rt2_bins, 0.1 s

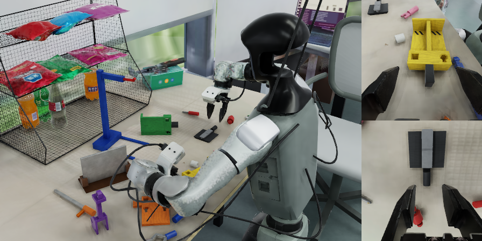R 298 -258 49, 1 27 -96, 100 -3 1, 38. L 209 78 38, -24 -81 -54, -96 28 1, 82. Camera -261 819 710, 48 -73 -49, -84 -55 0

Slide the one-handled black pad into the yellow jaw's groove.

0 128 128 125 127 128 127 144 127 125 125 128 128 128 0
